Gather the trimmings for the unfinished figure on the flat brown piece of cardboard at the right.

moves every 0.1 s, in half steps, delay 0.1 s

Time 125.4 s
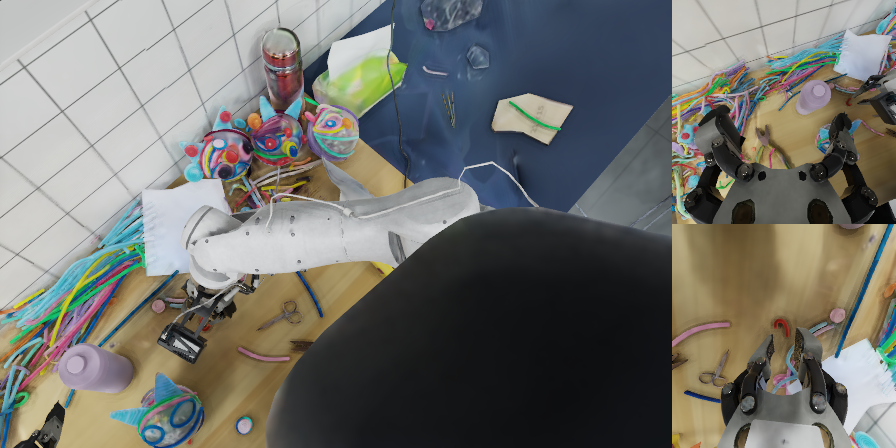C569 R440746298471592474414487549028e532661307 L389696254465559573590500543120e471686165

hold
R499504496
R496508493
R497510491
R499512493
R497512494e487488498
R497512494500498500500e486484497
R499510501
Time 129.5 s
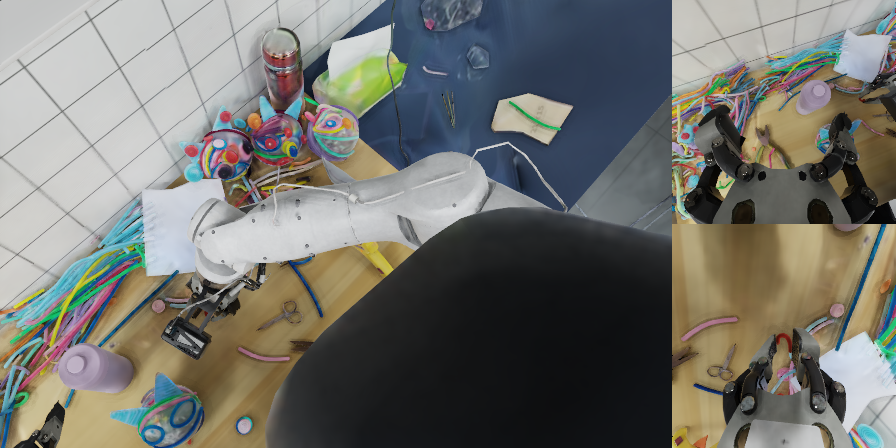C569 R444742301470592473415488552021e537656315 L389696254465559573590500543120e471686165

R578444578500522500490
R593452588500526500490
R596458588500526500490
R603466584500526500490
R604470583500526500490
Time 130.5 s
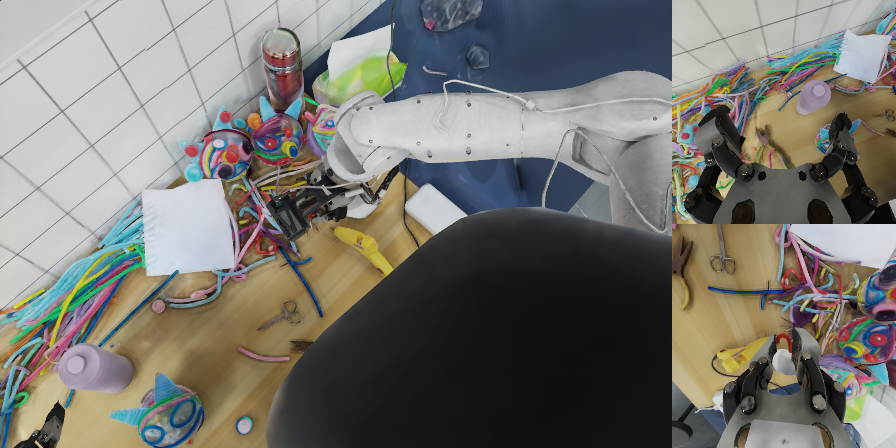C569 R492725341462592489448488584021e589644332 L389696254465559573590500543120e471686165

R617498570499530499490
R620502570500530500490
R620504567500532500490e583480465
R625508566500534497490e576480463
R623510565499532499490
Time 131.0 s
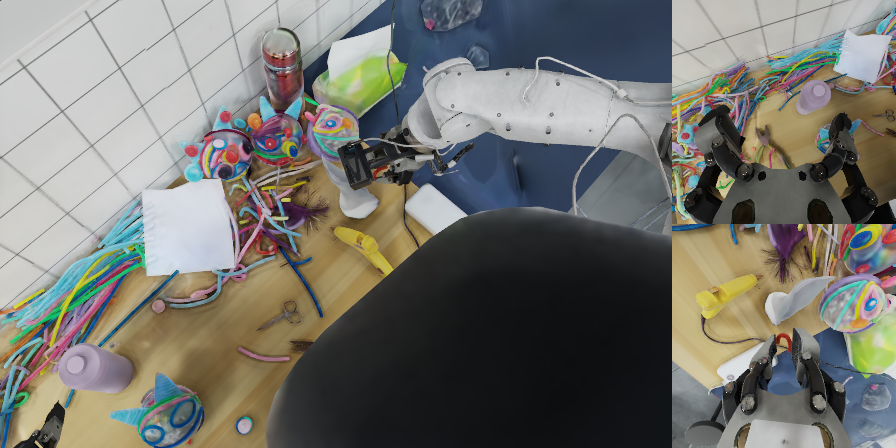C569 R521724358460592499472489595021e611638326 L389696254465559573590500543120e471686165

R625512563500532500490
R629514568501534499490
R630518563500534497490
R630520563499534496490
R630522563500534497490
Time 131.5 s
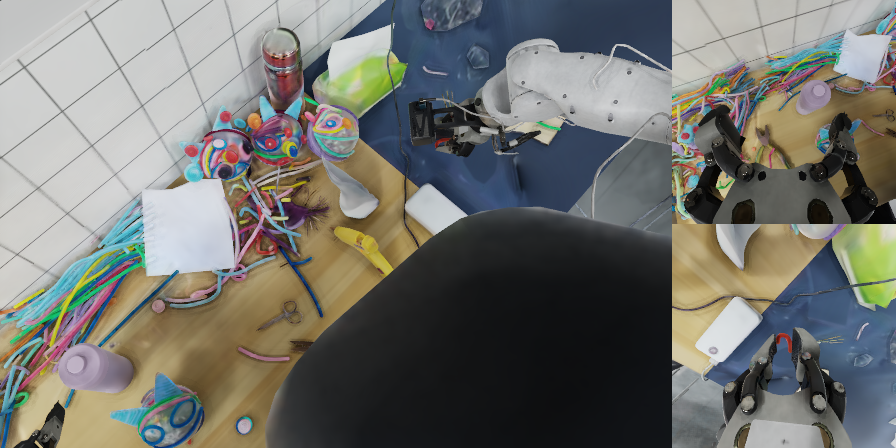C569 R551726374461592511500489599021e623632319 L389696254465559573590500543120e471686165

R629522562500534497490
R630526561500534497490
R629528562500534497490
R632534559499534496490
R628536558499534496490
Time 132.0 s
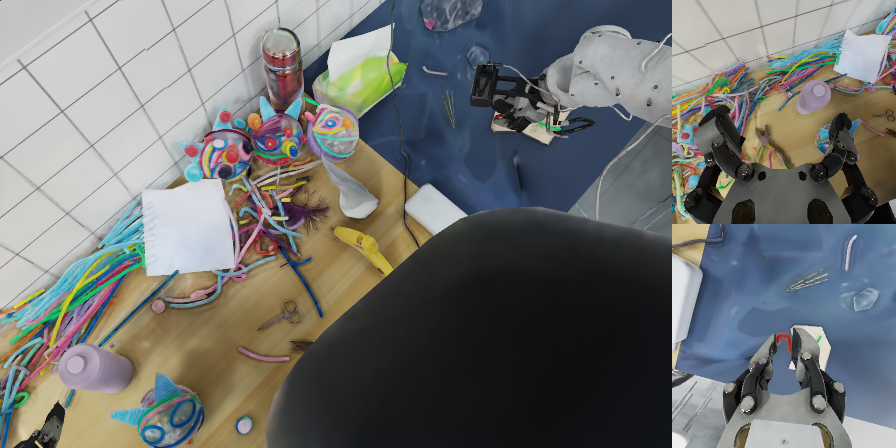C569 R581731390466592522529488595021e626630317 L389696254465559573590500543120e471686165

R623546553500534497490
R621554553501536496490
R598562536500532494490
R572562523499526496490
R545554509499518496490
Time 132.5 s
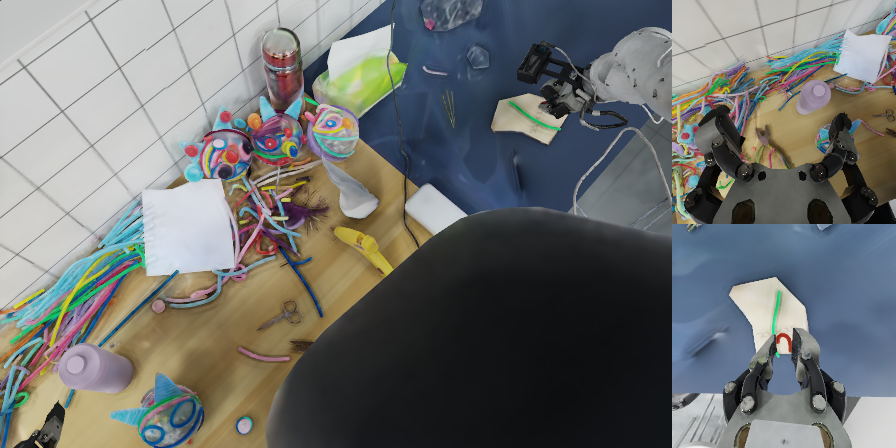C569 R607742403475592531555487582021e620638320 L389696254465559573590500543120e471686165

R530544502500514497490e483542500
R514524497500508497490e494526494
R509512497
R504504499
R503504497
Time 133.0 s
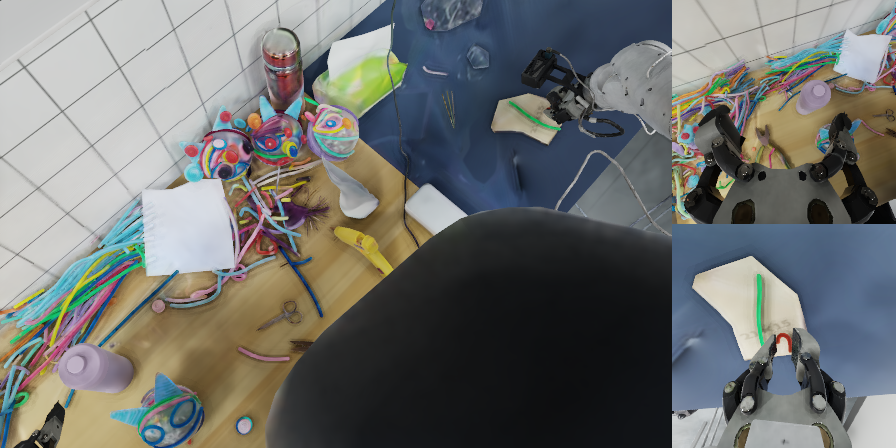C569 R612749404479592533562487578021e617645321 L389696254465559573590500543120e471686165

R503502497
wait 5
R500500500500500500514
R500500500500500500508
R500500500500500500506
hold
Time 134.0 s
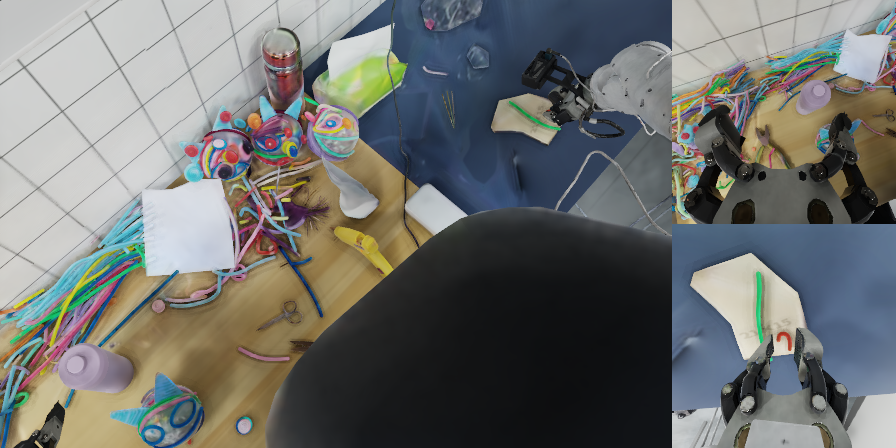C569 R612749404479592533562486578029e617644321 L389696254465559573590500543120e471686165

hold
hold
R487476493499494501500
R475452485496488504500
R447440468496484504500
R422444447496484504500
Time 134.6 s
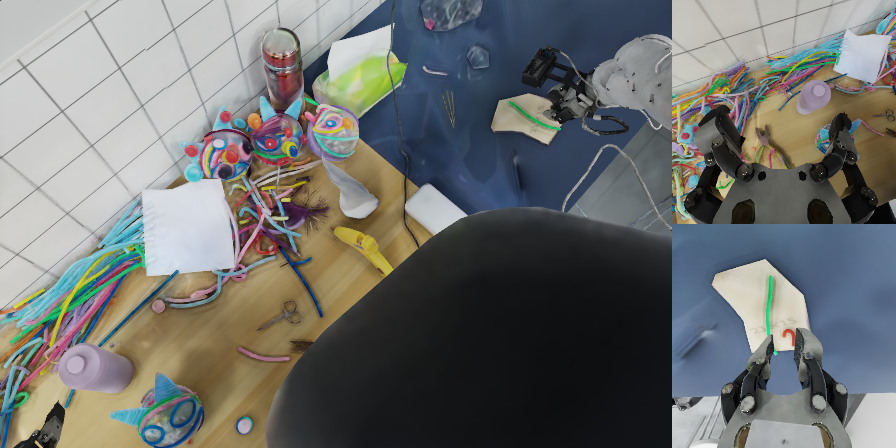C569 R609744401477593530558488581028e621639319 L389696254465559573590500543120e471686165

R400452427496484507491
R398458420496486507491
R398464414496486504494
R400468413496488504500
R399470409496488504500
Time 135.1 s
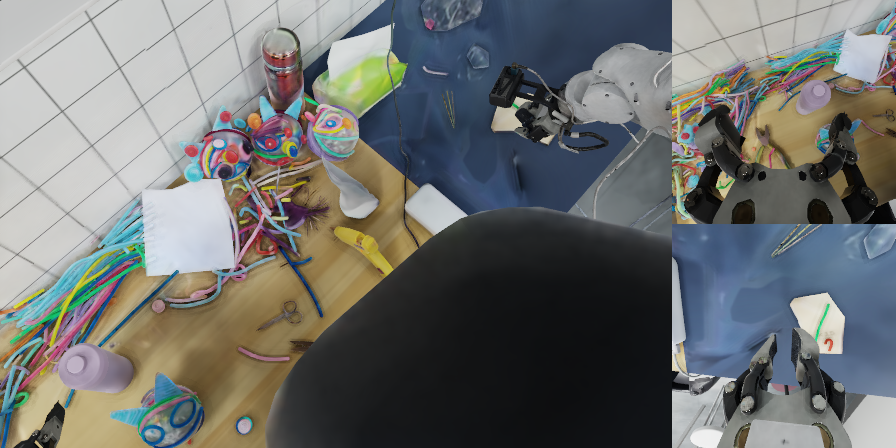C569 R587733383472593524548492587020e630625313 L389696254465559573590500543120e471686165

R401472409496488504500
R401472409496488504500
R401474409497490503500
R400478407497490503500
R401480406497488503500
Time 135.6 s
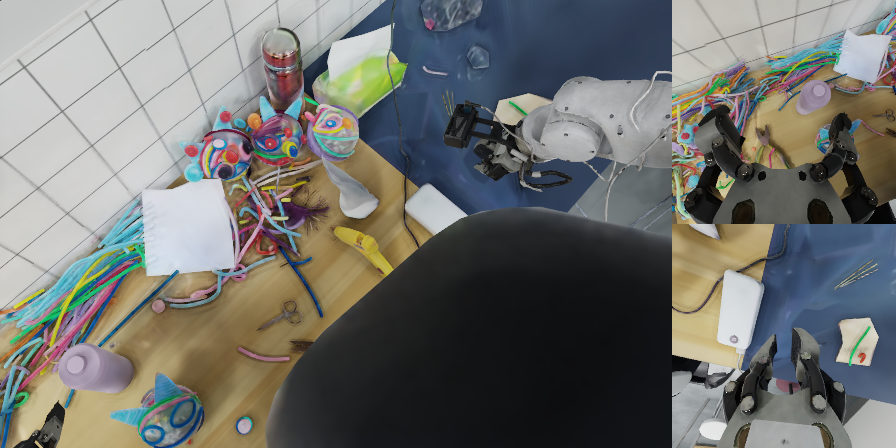C569 R564727361469593519541495591020e632621311 L389696254465559573590500543120e471686165

R400482407499488504500
R397484407499490504500
R396490406496490504500
R396492406496490504500
R396496409497490503500
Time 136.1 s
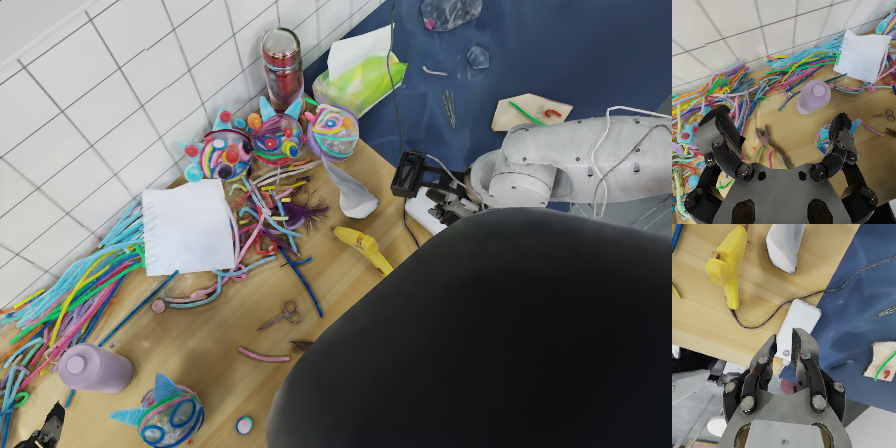C569 R540724339467593515534497594020e628628315 L389696254465559573590500543120e471686165

R394500410499490504500
R391506410499490504500
R394510410497490503500e425610517
R393516412496490501500e415616507
R394522413496492501500
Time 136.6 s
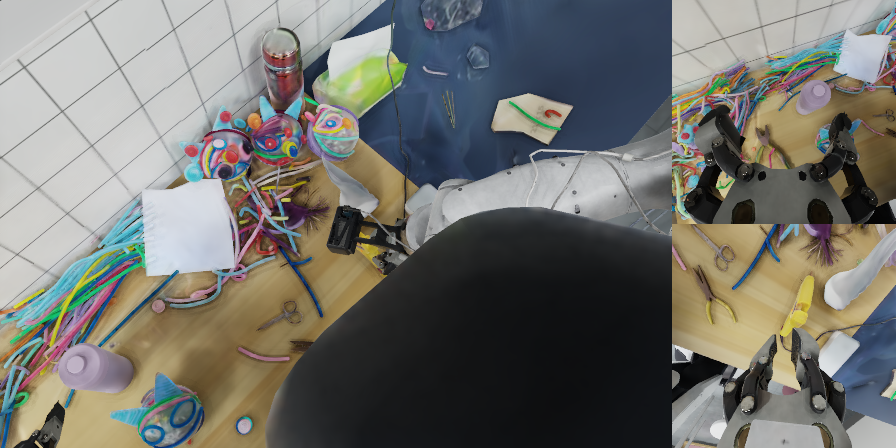C569 R515725318465593512527497596020e612648322 L389696254465559573590500543120e471686165

R394528416497492503500
R394530419497492503500
R397536422497492500500
R394538424499492499500
R397544427499492499500
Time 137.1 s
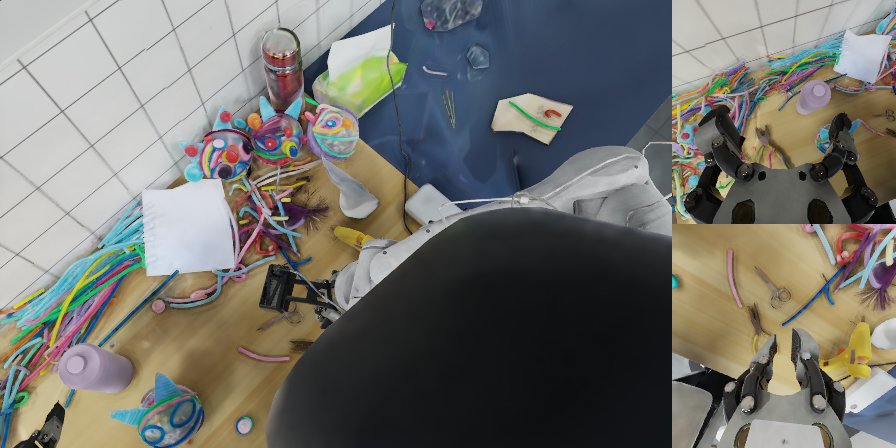C569 R489733298464593508521499598020e586669319 L389696254465559573590500543120e471686165

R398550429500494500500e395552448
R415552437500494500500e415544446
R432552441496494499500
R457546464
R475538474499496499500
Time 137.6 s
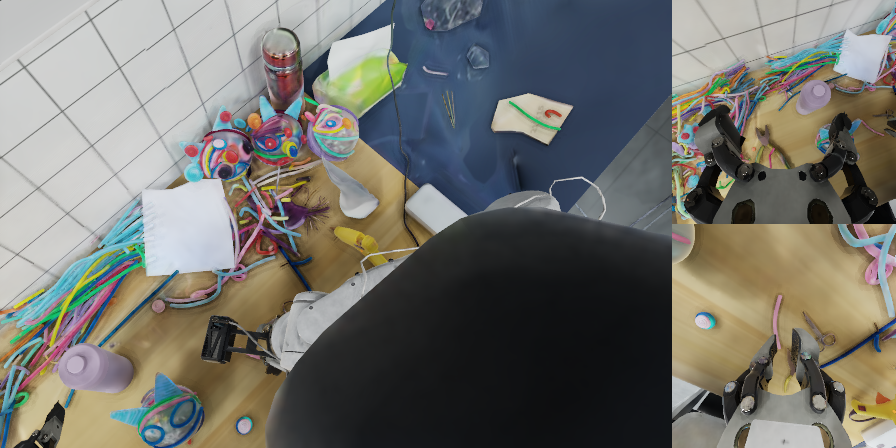C569 R468744283463593506516500599020e564679309 L389696254465559573590500543120e471686165

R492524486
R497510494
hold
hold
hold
